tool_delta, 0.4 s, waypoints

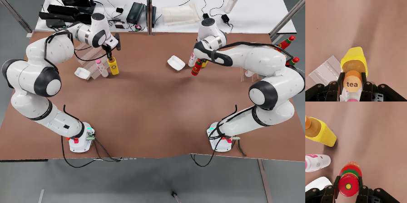R 363 962 689, 21 98 2, 21 -3 -98, 36. L -308 976 724, -5 100 0, 20 1 -98, 31. Camera 1213, 1 94 35, 100 -1 0

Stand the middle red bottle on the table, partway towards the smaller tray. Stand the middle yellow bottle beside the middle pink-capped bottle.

R349519498505500488465 L484489517499505499469
